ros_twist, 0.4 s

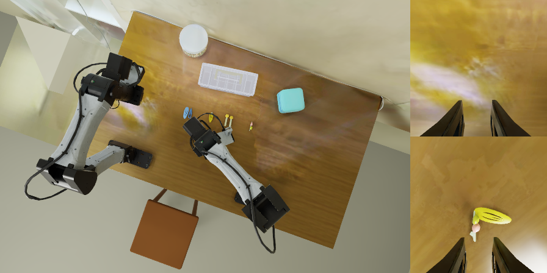R 158 -12 61, -1 -2 -100, -73 -68 2, 27. L 244 309 151, 17 1 -99, 4 -100 0, 28. Camera 157 -3 942, 3 2 -100, 34 -94 -1

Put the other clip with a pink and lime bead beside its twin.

right_twist: {linear: {x: -0.010, y: 0.005, z: -0.013}, angular: {x: 0.00, y: 0.00, z: 0.00}}
right_gripper: {position: 0.027}
left_twist: {linear: {x: -0.002, y: 0.021, z: 0.012}, angular: {x: -0.01, y: -0.05, z: -0.01}}
left_gripper: {position: 0.028}
